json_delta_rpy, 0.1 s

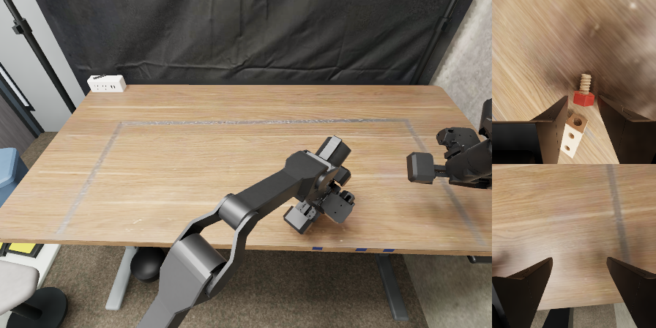R 414 -416 122, 41 -5 -91, -13 -99 -1, 69. L 418 -166 24, 29 -34 -90, -60 66 -44, 36. Camera 21 18 620, 67 1 -74, -1 -100 -2

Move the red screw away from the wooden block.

{"left": {"position": {"x": 0.1, "y": -0.4, "z": -0.1}, "grip": 0.00}}
